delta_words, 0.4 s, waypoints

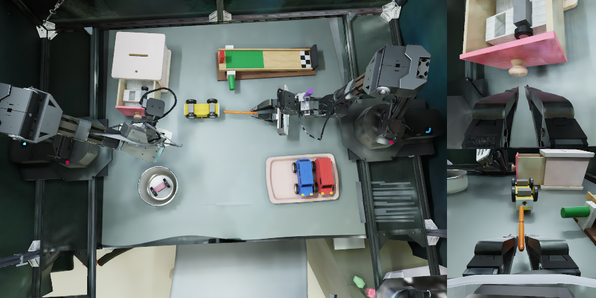R 96 993 296, -94 34 4, 4 -1 100, 7. L -265 976 247, -39 77 51, 88 48 -5, 7. Camera 1029, 0 98 18, 100 0 0

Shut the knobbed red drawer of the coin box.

R right 0 tipaway 0 close 7 L left 1 away 3 tipaway 1 tipleft 1 close 1
